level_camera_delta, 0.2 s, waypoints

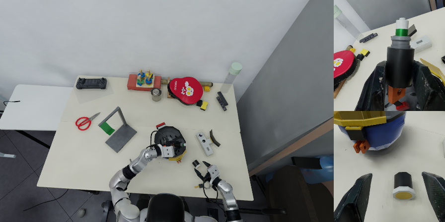R 201 983 211, -61 34 71, 78 8 62, 61. L 74 872 296, 88 29 37, 20 49 -85, 28. Camera 1061, 2 87 49, 100 -2 0

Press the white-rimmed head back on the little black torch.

R506515492502501496501 L500500500500500500486
